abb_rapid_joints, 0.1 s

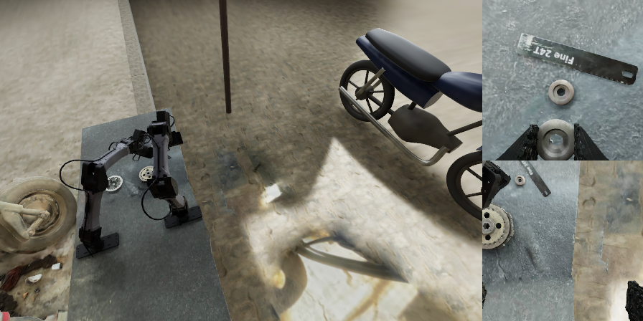R joints -13 78 98 -85 -6 -13, 275 -263 570, 44 1 -90, 1 -100 0, 94. L joints -39 134 116 -45 0 -1, 444 -133 345, 36 -28 -89, -61 -79 0, 25. Camera -599 -332 1509, 56 -21 -81, -35 -94 0
T_ROB_R: MoveAbsJ [-13.4,77.9,98.2,-84.7,-6.1,-12.8], vmax, fine, tool0;
T_ROB_R: g_MoveTo 94.0;
T_ROB_L: MoveAbsJ [-38.7,133.9,116.1,-44.7,-0.4,-1.0], vmax, fine, tool0;
T_ROB_L: g_MoveTo 25.5;

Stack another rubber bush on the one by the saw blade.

T_ROB_L: MoveAbsJ [-38.8,134.2,116.5,-45.3,-0.1,-0.5], vmax, fine, tool0;
T_ROB_L: g_MoveTo 19.9;
